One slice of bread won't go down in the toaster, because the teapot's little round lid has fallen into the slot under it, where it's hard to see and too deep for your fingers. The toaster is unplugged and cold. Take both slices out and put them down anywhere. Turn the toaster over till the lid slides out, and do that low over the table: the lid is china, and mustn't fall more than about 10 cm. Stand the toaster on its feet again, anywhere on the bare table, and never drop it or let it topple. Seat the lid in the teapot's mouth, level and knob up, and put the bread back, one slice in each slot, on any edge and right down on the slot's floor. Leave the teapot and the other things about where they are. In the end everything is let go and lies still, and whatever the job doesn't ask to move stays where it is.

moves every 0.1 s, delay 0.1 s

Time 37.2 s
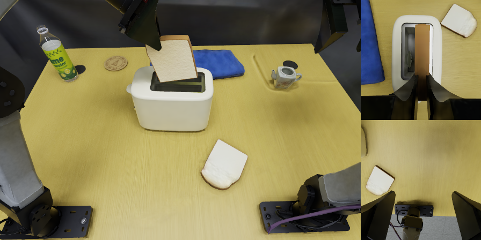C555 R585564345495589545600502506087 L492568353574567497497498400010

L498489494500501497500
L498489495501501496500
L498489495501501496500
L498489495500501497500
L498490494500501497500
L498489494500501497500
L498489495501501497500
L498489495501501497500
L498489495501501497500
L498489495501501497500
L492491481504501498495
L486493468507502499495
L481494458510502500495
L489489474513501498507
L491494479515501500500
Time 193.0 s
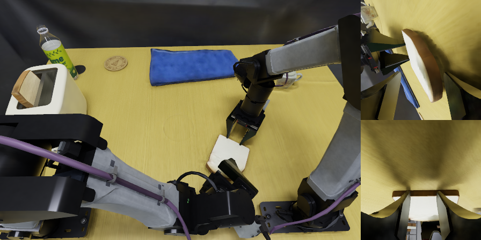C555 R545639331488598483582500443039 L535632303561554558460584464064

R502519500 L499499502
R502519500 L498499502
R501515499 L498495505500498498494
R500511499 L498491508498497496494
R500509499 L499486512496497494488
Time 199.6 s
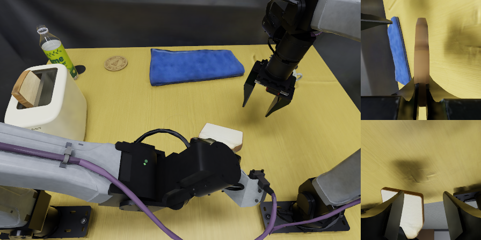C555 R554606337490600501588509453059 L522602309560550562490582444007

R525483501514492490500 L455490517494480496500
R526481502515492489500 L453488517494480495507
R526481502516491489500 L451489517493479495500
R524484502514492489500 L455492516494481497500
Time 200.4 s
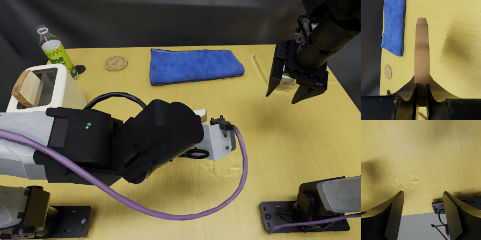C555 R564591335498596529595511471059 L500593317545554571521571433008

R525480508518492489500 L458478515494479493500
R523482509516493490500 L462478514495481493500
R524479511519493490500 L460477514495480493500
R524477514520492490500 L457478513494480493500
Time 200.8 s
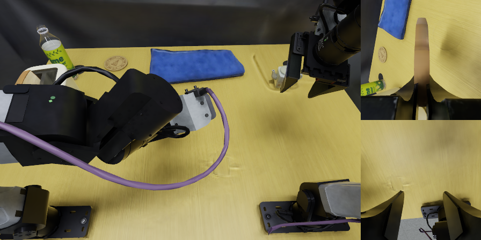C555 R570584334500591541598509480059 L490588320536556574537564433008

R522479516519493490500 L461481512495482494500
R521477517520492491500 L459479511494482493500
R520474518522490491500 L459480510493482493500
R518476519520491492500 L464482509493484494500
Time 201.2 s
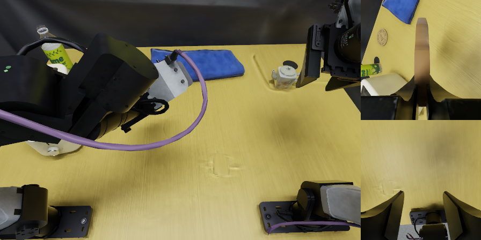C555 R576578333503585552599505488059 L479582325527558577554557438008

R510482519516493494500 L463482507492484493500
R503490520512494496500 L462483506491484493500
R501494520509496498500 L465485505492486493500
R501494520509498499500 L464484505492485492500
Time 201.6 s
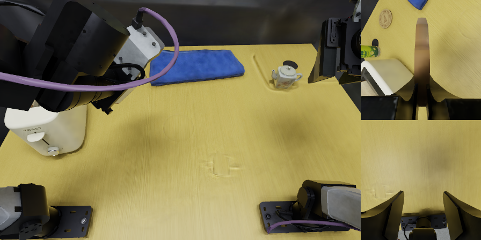C555 R580574333503580560600501494059 L468576329517561577569549446008

R501495519509499499500 L462484505491485492500
R501495519509500499500 L467486504491486493500
R501495519509500499500 L466486504491486492500
R501495518508500499500 L466489503490486492500
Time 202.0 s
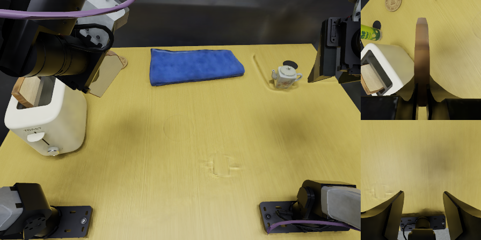C555 R580574333502580560600501495059 L456569332509565575582538457008

R501495518508500499500 L470492503491488493500
R501495518508500499500 L470492503490487492500
R501495518508500499500 L469494505489486492500
R501495518508500499500 L474496504490488493500
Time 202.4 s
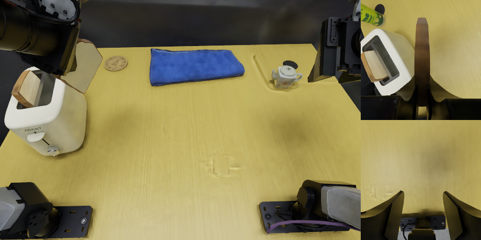C555 R580574333502580560600501495059 L445565335502569572590530469008

R501495518508500499500 L472496504490488492500
R501496517508500499500 L471497504489487491500
R501496514507500499500 L475497505490489492500
R501496511506500499500 L474498505490488491500
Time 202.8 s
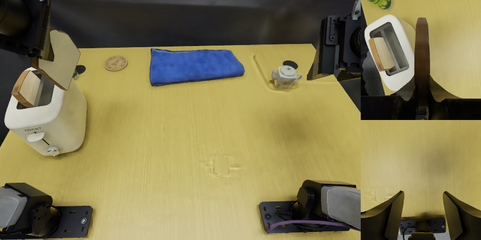C555 R580574335502578562600501495059 L433562338495574567596521484008

R501495509505500499500 L473499504489488490500
R501495508505500499500 L477499504491490491500
R501495508504500499500 L477500504491489491500
R502495508504501499500 L480502502491490490500
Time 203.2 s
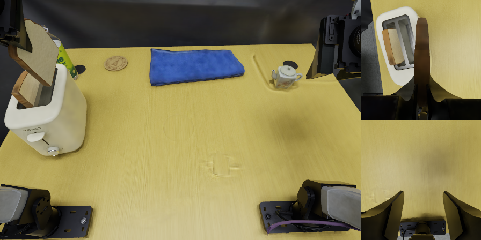C555 R580574336502578563600501495059 L423561341491579561599513498008

R502495508504501499500 L478501504491489490500
R502496507504501499500 L486503502493493492500
R501495508504500499500 L491504500493495493500
R501495508504500499500 L493504499494496493500
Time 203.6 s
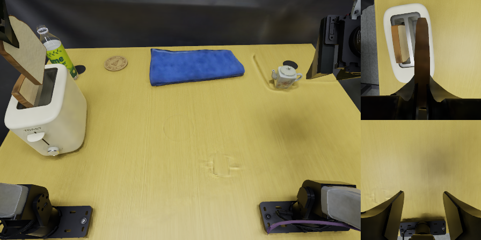C555 R580574336502578563600501495059 L416560343490583555599506509008

R501496507504501499500 L490502501494494494500
R502495508504501499500 L491503501495495494500
R502495508504501499500 L493503501495496495500
R501496508504500499500 L493503500495496495500
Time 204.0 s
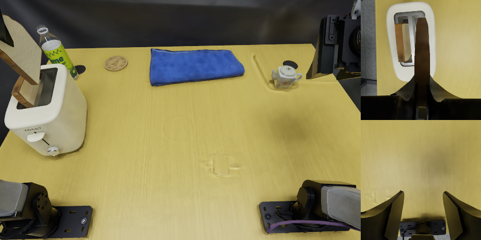C555 R580574336502578563600501495059 L412560344489585552599503515008

R501495508504500499500 L494503501495496495500
R501495507504500499500 L493503501495496495500
R502495507504501499500 L495504499496497495500
R502495507504501499500 L498504498497498496500
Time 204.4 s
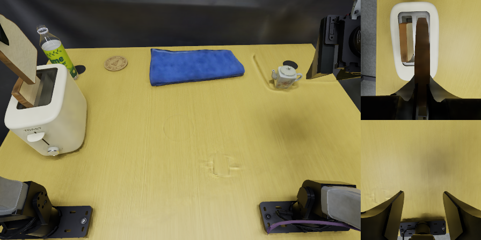C555 R580574336502578563600501495059 L410560345489586549598502519008

R502495508504501499500 L501503498497499496500
R501495508504501499500 L502503498497500497500
R501495508504500499500 L502503498497500497500
R501495507504500499500 L502503499497500497500
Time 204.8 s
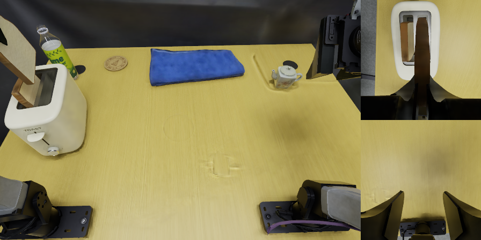C555 R580574336502578563600501495059 L409560345489587549598501520008

R501495507504500499500 L502503499498500497500
R502495508504501499500 L502503499498500497500
R502495507504501499500 L501504499498500497500
R502495507504501499500 L501504499498500497500
R501495508504501499500 L501504499498500497500
R501495508504500499500 L501504499498500497500
R501495507504500499500 L501504499498500498500
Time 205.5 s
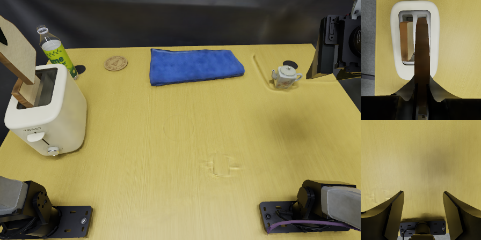C555 R580574336502578563600501495059 L409560345490587549598500520008

R501495508504500499500 L501504499498500498500
R502495508504501499500 L501504499
R502495508504501499500 L501504499
R502495507504501499500 L501504499
R501495507504501499500 L501503499
R501496508504500499500 L501504499
R501495508504500499500 L501503499
R501495507504500499500 L501503499
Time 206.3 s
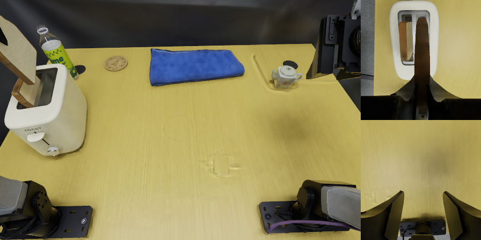C555 R580574336502578563600501495059 L409560345491587549598499520008

R502495508504501499500 L500504499
R502495508504501499500 L500503499
R502495508504501499500 L500503499
R501495508504501499500 L500503499
R501495507504500499500 L500503499
R501496507504500500500 L500503499
R501496506503500500500 L501503500
R501497506503500499500 L501502500
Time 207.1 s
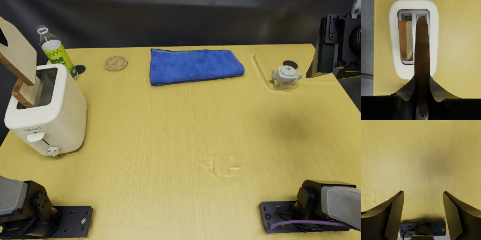C555 R580574336502577564600501495060 L409560344491587548598499520008

R500497505503500499500
R501497505503500499500
R501497505
R501497505 L500510502495499501500
R501497505 L499520504490499502500
R501497505 L498528506486499502500
R501497505 L497531507485498502500
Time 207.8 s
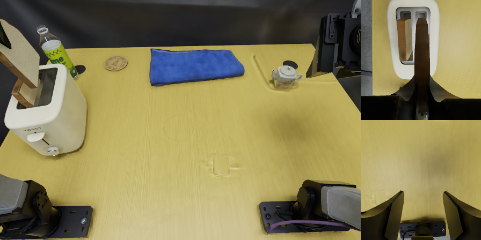C555 R580574337502577564600501495060 L409564345492590543598499521008

R501497505 L498529507489499502500
R501497505 L498527508492499503500
R501498504 L497527506493499503500
R501499502 L497527509494500503500
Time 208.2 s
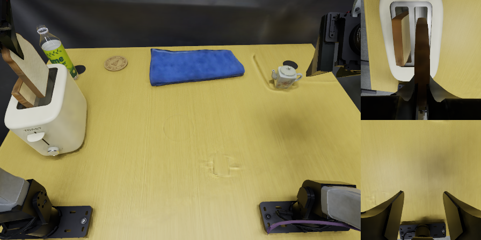C555 R580573337502576565600501495060 L409573347494595531598499521008

L496528509495500503500
L496528509495500503500
L498528508496501502500
L501529508498501501500
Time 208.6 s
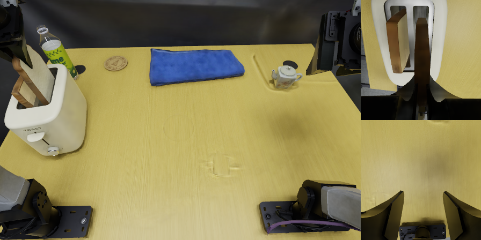C555 R580573338502575566600501495060 L409581349495597525598499522008

L501530506
L501530505
L500527506503501502500
L500523506505501503500
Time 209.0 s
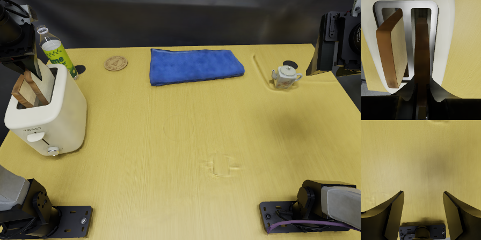C555 R580573338502575566600501495060 L409592348496598519598500522008

L500512506506501503500
L500501506507501503500
L500496506507501503500
L500496505506501503500
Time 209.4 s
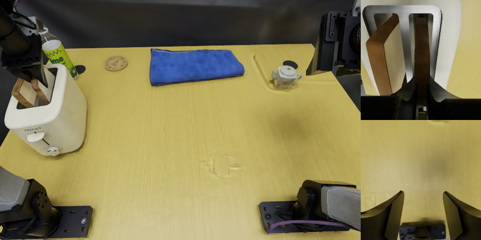C555 R580573338502575566600501495060 L409596349496598520598500522008

L500497503504501503521
L501497502504501502521
L501497501503501502515
L501497500503501502500
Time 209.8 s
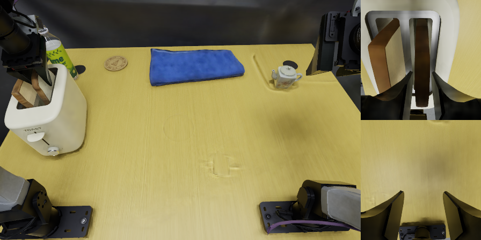C555 R580573338502575566600501495060 L409595350495597522598500522028

L501497499503501502500
L501497499503501502500
L501484498503501502500
L501471496504501502500
L501460493509501503500
L502456487513501503500
L503461479516501504500
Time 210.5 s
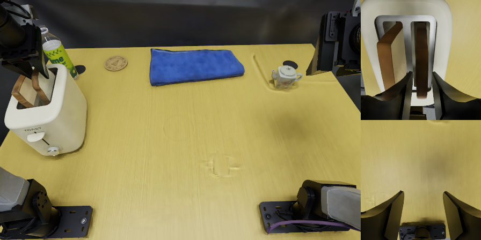C555 R580573338503575566600501495060 L409589351494596528598499522028

L503466476519500504500
L504474474519500505540
L503478478520500505540
L503475480522500506525
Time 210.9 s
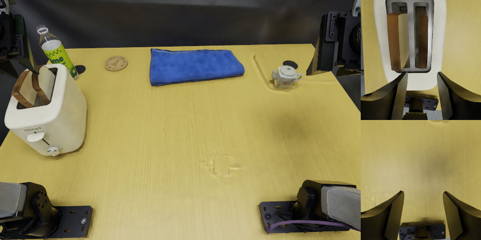C555 R580573338503575566600501495060 L410579342492589544598498521056

L504471479524500506500
L502477487518500505500
L501485497512500504500
L499495507506500503500
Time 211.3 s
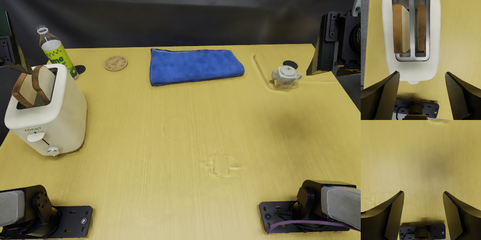C555 R580573338503575566600501495060 L412571334490579560598497520068

L498501509503500503500
L498501508503500502500
L498501507503500502500
L498501507503500503500
L498501507503499503500
L497500507503499503500
L498500507503500503500
L498500507503500502500
L498500507503500502500
L498500507503500503500
L497500507503499503500
L497500507503499503500
L498500507503499503500
L498500507503500503500
L498500507503500502500
L497500507503500503500
L497500507503499503500
L497500507503499503500
L497500507503499503500
L497500507503500503500
L497500507503500503500
L497500507503500503500
L497500507503499503500
L497500507503499503500
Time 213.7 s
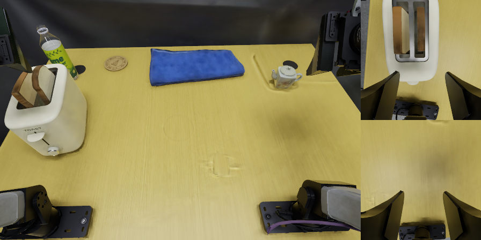C555 R580573338503575566600501495060 L412570334490578562598497520068

L498500506502500502500
L498500505502499502500
L498500504502499502500
L498500504502499502500
L498500504502499502500
L498500504502499502500
L498500504502499502500
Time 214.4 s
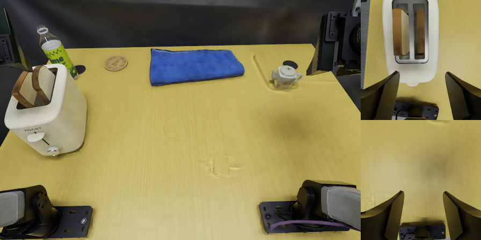C555 R580573338503575566600501495060 L412570335490578562598497520068

L498500503
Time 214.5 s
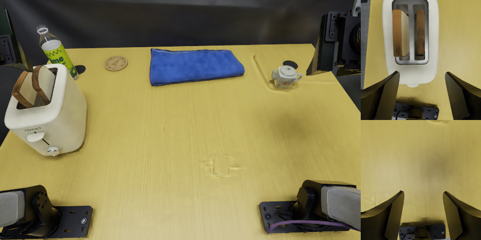C555 R580573338503575566600501495060 L412571335490577562598497520068

done
